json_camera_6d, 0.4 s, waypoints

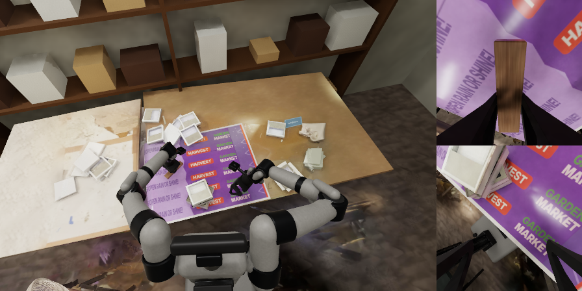R 91 206 1147, -47 49 74, 58 -46 67, 90. L -253 137 1284, 5 56 83, 78 50 -38, 27. Camera 1212, -3 -55 -83
{"right": {"position": [0.091, 0.206, 1.147], "rotation": [-0.667, -0.742, 0.067, 0.580, -0.460, 0.672], "gripper": 0.090}, "left": {"position": [-0.253, 0.137, 1.284], "rotation": [0.629, -0.662, 0.408, 0.776, 0.501, -0.384], "gripper": 0.027}}

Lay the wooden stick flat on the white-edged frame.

{"right": {"position": [0.091, 0.206, 1.147], "rotation": [-0.667, -0.742, 0.067, 0.579, -0.460, 0.673], "gripper": 0.090}, "left": {"position": [-0.209, 0.151, 1.234], "rotation": [0.628, -0.659, 0.414, 0.778, 0.511, -0.366], "gripper": 0.019}}
